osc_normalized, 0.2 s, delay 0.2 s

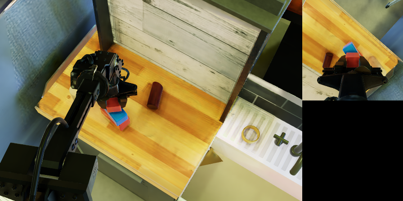R 305 147 120, -1 0 -100, -66 75 0, 29. Camera 98 -93 843, 32 23 -92, 58 -82 0

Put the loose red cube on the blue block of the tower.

[0.000, -0.003, -0.015, 0.000, 0.000, 0.000, 1.00]
